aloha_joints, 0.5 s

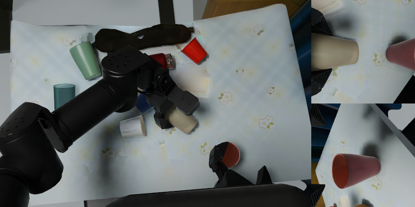R joints 32 -37 56 -113 139 31 84, 141 -217 126, 56 -43 -71, 62 78 2, 108. L joints -37 10 -75 -55 -27 -6 -64, 270 -55 21, -28 -27 -92, -69 72 0, 66. Camera 159 19 1009, 15 -1 -99, -9 -100 0
[-0.639, 0.170, -1.302, -0.958, -0.479, -0.103, -1.115, 0.61, 0.561, -0.642, 0.971, -1.980, 2.421, 0.533, 1.467, 1.00]

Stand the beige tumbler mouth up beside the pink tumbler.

[-0.627, 0.249, -1.313, -1.229, -0.535, 0.034, -1.225, 0.56, 0.640, -0.933, 0.943, -2.182, 2.086, 0.601, 1.262, 1.00]
